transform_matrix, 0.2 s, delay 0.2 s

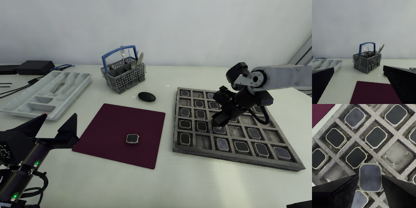R 310 -236 81, 16 11 -98, 56 -83 -1, 39. L 241 296 202, 100 1 -4, 1 -100 2, 88. Camera 32 8 481, 69 1 -73, 1 -100 -1
right matrix: 0.810 0.565 0.157 0.310 0.553 -0.825 0.115 -0.236 0.195 -0.006 -0.981 0.081; gripper: 0.039
left matrix: 0.036 0.007 0.999 0.241 0.017 -1.000 0.006 0.296 0.999 0.016 -0.036 0.202; gripper: 0.088

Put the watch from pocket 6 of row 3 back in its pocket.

right matrix: 0.973 0.119 0.199 0.328 0.117 -0.993 0.020 -0.371 0.200 0.004 -0.980 0.082; gripper: 0.027
